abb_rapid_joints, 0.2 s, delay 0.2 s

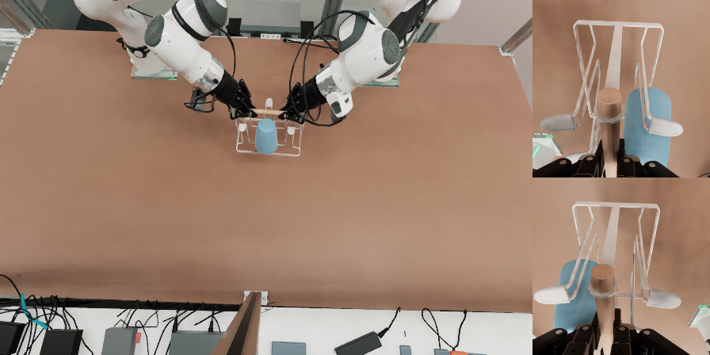R joints 40 3 5 -123 43 146 105, 424 -28 303, 3 57 -82, -100 5 0, 16. L joints -16 1 -23 -123 -46 138 -96, 430 64 309, -3 -58 -81, 100 -5 0, 16. Camera 893 18 1030, -33 0 -94, -3 100 1
T_ROB_R: MoveAbsJ [39.9,3.5,5.1,-122.7,43.0,146.3,104.6], vmax, fine, tool0;
T_ROB_R: g_MoveTo 16.0;
T_ROB_L: MoveAbsJ [-16.1,1.5,-22.9,-123.3,-46.1,138.2,-96.1], vmax, fine, tool0;
T_ROB_L: g_MoveTo 15.9;

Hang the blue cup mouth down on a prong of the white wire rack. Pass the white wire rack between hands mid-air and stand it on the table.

T_ROB_R: MoveAbsJ [39.9,3.3,5.1,-122.9,43.1,146.3,104.6], vmax, fine, tool0;
T_ROB_R: g_MoveTo 0.5;
T_ROB_L: MoveAbsJ [-16.1,1.5,-22.9,-123.2,-45.2,137.9,-96.8], vmax, fine, tool0;
T_ROB_L: g_MoveTo 38.1;
